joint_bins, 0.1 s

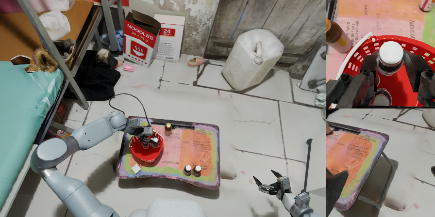R joints -133 50 110 121 53 -33 -51, 303 -457 289, 76 31 -57, 37 -93 -1, 101. L joints 128 43 -70 -93 -68 2 46, 475 99 176, 0 -64 -77, -100 0 0, 29. Camera 57 42 1304, 49 2 -87, 8 -100 2

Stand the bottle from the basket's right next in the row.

128 128 128 128 128 128 128 255 119 128 130 127 124 130 132 35
